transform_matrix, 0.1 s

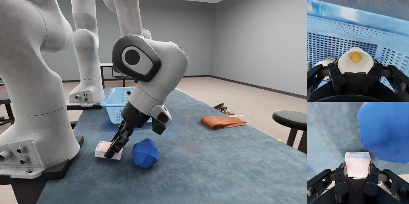R 169 -258 29, -57 5 -82, -9 -100 0, 48. L 277 33 61, -1 -1 -100, 15 -99 1, 66. Camera 240 -663 294, 12 95 -30, 99 -13 0
right matrix: 0.815 -0.095 -0.571 0.169 -0.078 -0.996 0.053 -0.258 -0.574 0.002 -0.819 0.029; gripper: 0.048
left matrix: 0.989 0.146 -0.010 0.277 0.146 -0.989 -0.008 0.033 -0.011 0.006 -1.000 0.061; gripper: 0.066

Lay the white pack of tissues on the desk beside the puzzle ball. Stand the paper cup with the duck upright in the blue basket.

right matrix: 0.815 -0.093 -0.572 0.169 -0.076 -0.996 0.053 -0.257 -0.574 0.001 -0.819 0.029; gripper: 0.007
left matrix: 0.989 0.145 -0.006 0.275 0.145 -0.989 -0.001 0.035 -0.006 0.000 -1.000 0.062
